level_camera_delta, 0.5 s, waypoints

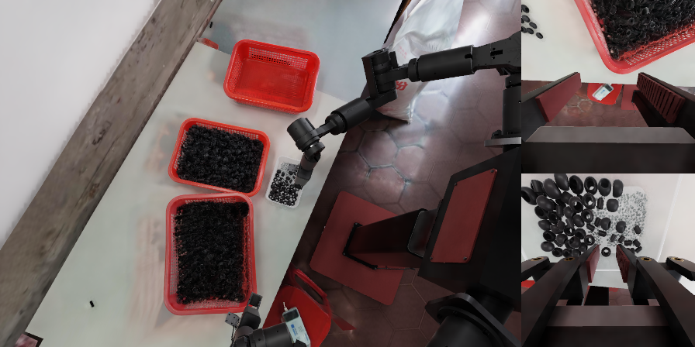R 146 1216 280, -1 100 0, 32 0 95, 28. L -40 1061 -171, -3 100 3, 39 -2 92, 86. Camera 1245, 0 97 24, 100 0 0

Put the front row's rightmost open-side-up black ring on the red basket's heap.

R500503498500500500495 L501501498
